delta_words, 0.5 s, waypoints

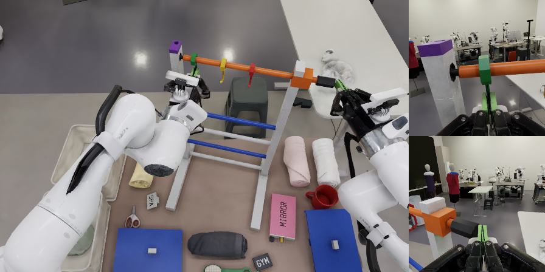R 358 627 572, -29 0 96, 96 -1 29, 0. L -30 678 672, 24 1 97, 97 -1 -24, 6. Camera 1233, 0 84 55, 100 0 0

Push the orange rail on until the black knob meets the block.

R left 15 away 3 tipaway 0 L right 0 close 5
